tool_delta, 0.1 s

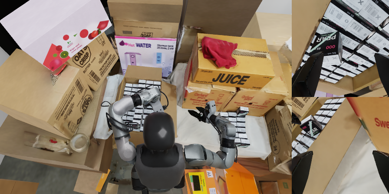R 250 898 400, -68 37 63, 72 54 45, 75. L 11 896 434, -10 99 13, -90 -3 -44, 66. Camera 1077, -2 88 47, 100 2 0

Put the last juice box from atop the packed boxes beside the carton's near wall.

R500501498500500501501 L484475496498499477501
